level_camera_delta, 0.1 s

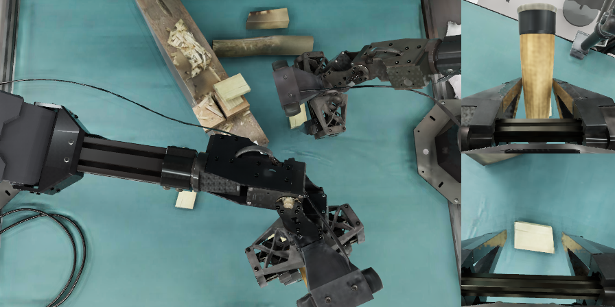R 138 757 235, -35 93 -7, -23 -1 97, 62. L 124 611 -52, 26 82 -50, -91 5 -40, 32. Camera 797, 1 98 19, 100 -1 0

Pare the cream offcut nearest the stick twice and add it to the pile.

R501509499500500500501 L500500500500500500468
